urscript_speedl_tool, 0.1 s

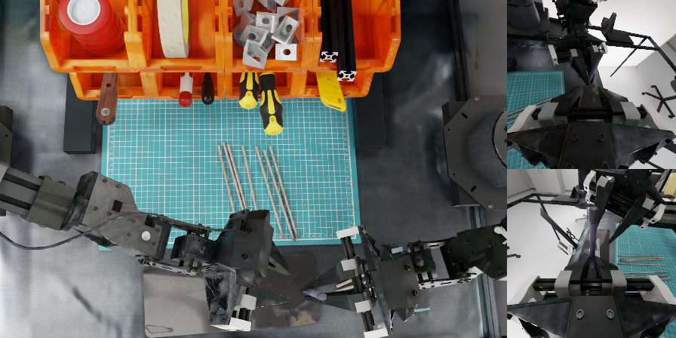R 119 684 -49, -90 37 -22, -24 1 97, 7. L 74 652 -38, 81 51 -28, -18 -25 -95, 31. Camera 791, 5 98 19, 100 -5 0

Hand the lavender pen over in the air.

speedl(in_tool([0.000, 0.000, 0.000, 0.00, 0.00, 0.00]), a=5) # right
rq_move(255) # right
speedl(in_tool([0.030, 0.022, 0.012, 0.12, 0.35, 0.47]), a=5) # left
rq_move(111) # left
